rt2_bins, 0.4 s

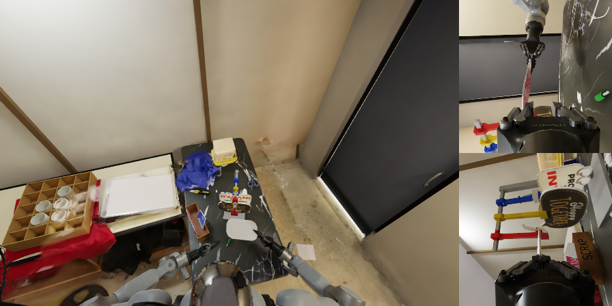R 417 -174 174, 58 79 19, 2 22 -97, 3. L 347 38 179, 48 -87 -15, -2 16 -99, 31. Camera -47 -12 1398, 66 -1 -75, -1 -100 1

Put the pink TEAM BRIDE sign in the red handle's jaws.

0 128 128 128 128 128 128 255 144 100 143 140 123 127 175
